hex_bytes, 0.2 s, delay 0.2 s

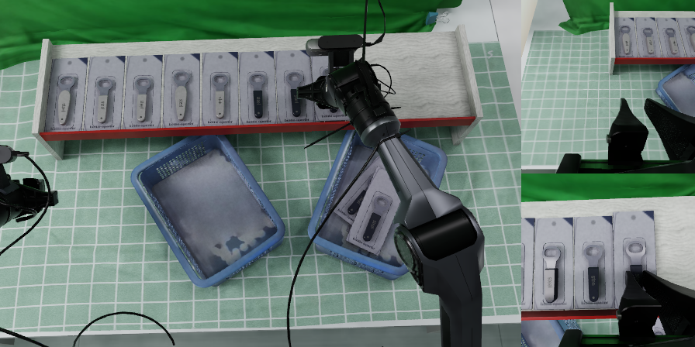R 137 892 494, 0 91 41, 100 -2 4, 20. L -381 827 286, 0 83 55, 100 -1 2, 33. Camera 1024, 0 94 35, 100 0 0

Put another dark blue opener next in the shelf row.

7D381181D7FE7F8800DC0800800800800800800A8E
